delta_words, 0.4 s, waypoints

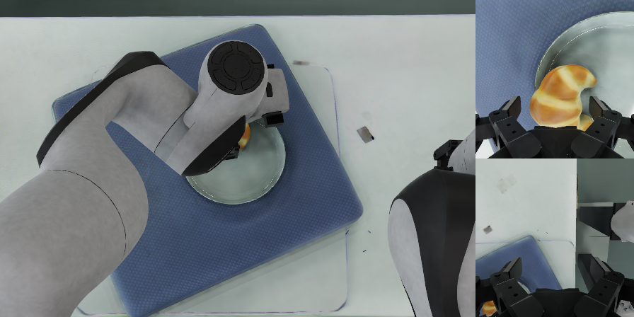R 248 712 194, -2 100 -1, -3 -1 -100, 85. L -28 931 431, -8 97 24, 16 25 -96, 85. Camera 1021, 0 93 36, 100 0 0

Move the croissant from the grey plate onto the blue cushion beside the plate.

L left 1 down 6 away 3 tipaway 0 close 40
